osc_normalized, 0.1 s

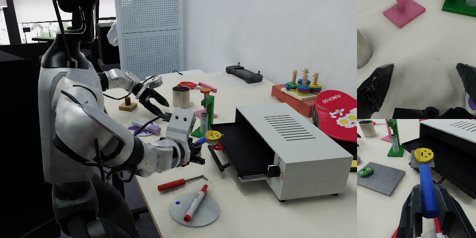R 250 -142 119, 70 63 -33, 68 -74 3, 15. L 305 293 32, 69 -43 -58, -53 -84 -1, 83. Camera -17 -776 510, 30 85 -42, 94 -33 0

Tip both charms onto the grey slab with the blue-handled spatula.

[-0.005, 0.007, -0.021, -0.007, 0.004, 0.104, 1.00, 0.000, 0.000, 0.000, 0.000, 0.000, 0.000, -1.00]
